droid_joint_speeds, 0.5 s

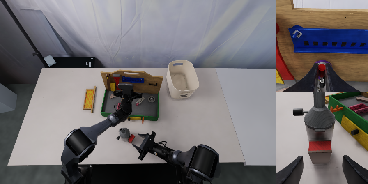R joints 60 97 -10 0 -52 2, 166 -21 84, 46 74 -49, 85 -53 -1, 61. L joints -43 113 -72 -83 -33 63, 462 26 188, 90 -9 -42, -10 -99 0, 10. Camera -7 -1 988, 48 -3 -88, -2 -100 2

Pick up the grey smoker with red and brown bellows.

[0.00, -0.01, 0.00, 0.01, 0.01, 0.00, 0.38, -0.01, 0.03, 0.03, 0.10, -0.01, -0.13, 1.00]
